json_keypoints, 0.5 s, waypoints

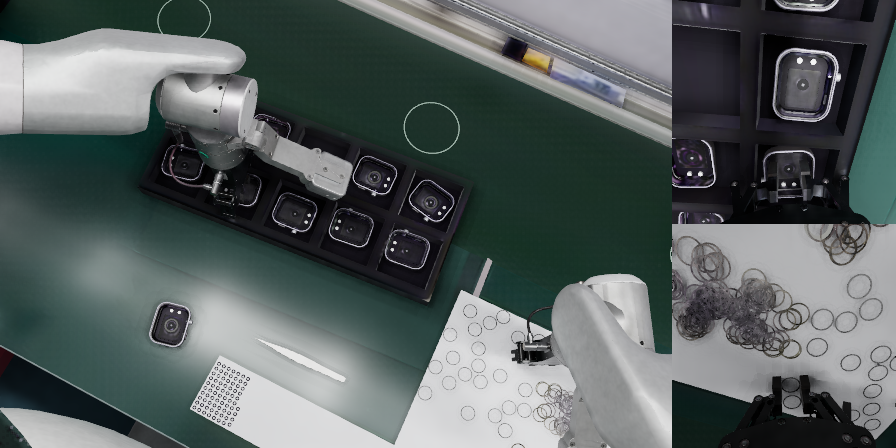R 382 -287 13, 0 0 -100, -47 88 0, 16. L 399 149 24, 0 0 -100, -97 -23 0, 19. Camera 171 -111 953, 25 13 -96, 46 -89 0
{"right": {"points": [381.6, -286.9, 133.3, 390.4, -303.3, 13.3, 373.3, -271.2, 13.2]}, "left": {"points": [399.5, 149.8, 143.9, 380.4, 144.7, 23.9, 418.5, 153.8, 23.8]}}

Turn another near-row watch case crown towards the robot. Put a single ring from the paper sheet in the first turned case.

{"right": {"points": [380.4, -288.2, 151.8, 388.8, -302.7, 32.0, 373.9, -274.8, 31.7]}, "left": {"points": [397.9, 150.9, 168.4, 374.6, 154.0, 48.5, 419.6, 146.7, 48.3]}}
